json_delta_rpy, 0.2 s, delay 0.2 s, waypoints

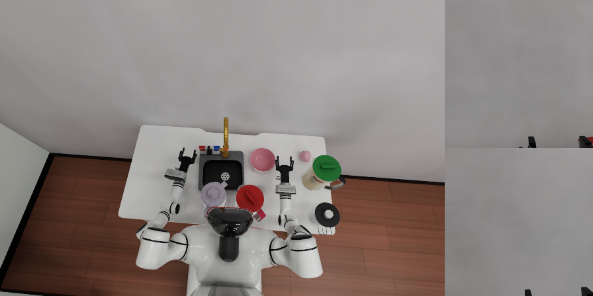R 475 -296 153, 100 -2 8, -3 -100 9, 62. L 499 232 145, 98 -14 -10, -15 -99 -3, 57. Camera -23 16 1345, 42 2 -91, 5 -100 0

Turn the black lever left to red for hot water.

{"left": {"position": {"x": -18.3, "y": -59.0, "z": 19.7}, "rotation": {"roll": 0.4, "pitch": 6.1, "yaw": -8.3}, "grip": 0.90}}
